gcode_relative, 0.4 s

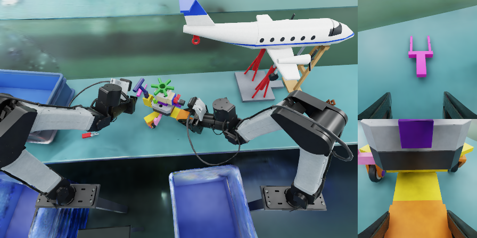R 301 -14 57, 38 86 -33, 92 -40 0, 50. L 392 218 61, 80 -19 -57, -23 -97 0, 48. Camera -85 -3 714, 49 1 -87, 1 -100 -1

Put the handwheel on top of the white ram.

T1 G91 G1 X-19.2 Y4.7 Z1.3 A-0.1 B0.0 C-16.0 S38.4
T2 G91 G1 X0.0 Y0.0 Z0.0 A0.0 B0.0 C0.0 S48.2
